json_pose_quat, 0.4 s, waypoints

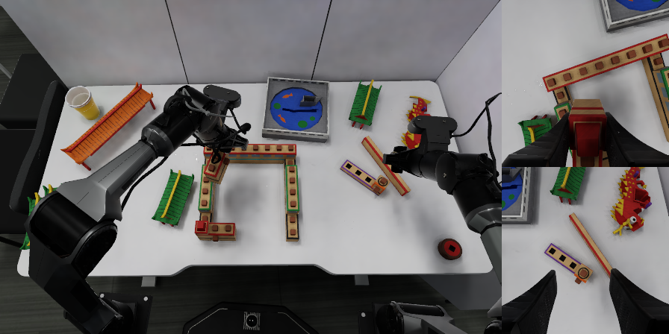R 328 -334 203, 53 -4 -85, -9 -100 0, 51. L 370 79 188, 22 -10 -97, -33 -94 2, 31. Camera 2 -5 852, 42 2 -91, 1 -100 -2
{"right": {"position": [0.328, -0.334, 0.203], "rotation": [0.011, 0.960, -0.042, 0.277], "gripper": 0.051}, "left": {"position": [0.370, 0.079, 0.188], "rotation": [0.029, 0.979, -0.165, 0.120], "gripper": 0.031}}

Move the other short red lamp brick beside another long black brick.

{"right": {"gripper": 0.052}, "left": {"position": [0.278, -0.031, 0.175], "rotation": [0.045, 0.852, -0.512, 0.097], "gripper": 0.000}}
